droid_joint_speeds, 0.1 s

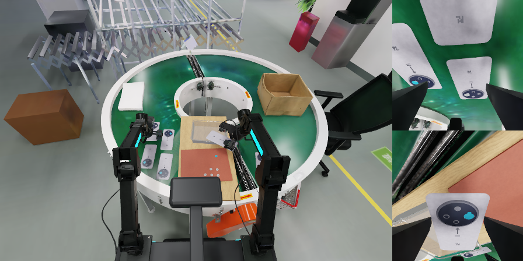R joints 5 122 114 -67 -17 -50, 467 -175 147, 20 31 -93, -82 57 1, 74. L joints 4 140 116 -36 10 10, 588 270 51, 50 -12 -86, 16 99 -4, 83. Camera -104 27 922, 64 -2 -76, -1 -100 2

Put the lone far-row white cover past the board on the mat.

[0.23, -0.04, -0.05, -0.05, -0.05, -0.22, 0.30, 0.00, -0.22, -0.28, 0.09, 0.30, 0.25, 0.00]
